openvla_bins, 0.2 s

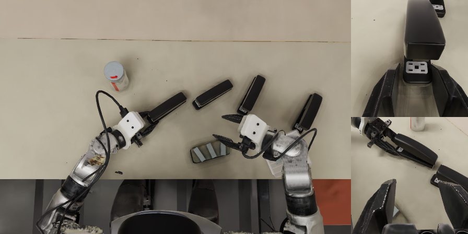R 112 26 741, -82 -27 51, 42 -89 20, 46. L -63 6 846, 69 -44 57, 60 79 -12, 29. Camera 855, 3 -16 -99

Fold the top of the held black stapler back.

108 128 129 127 131 110 140 120 131 127 128 129 144 0
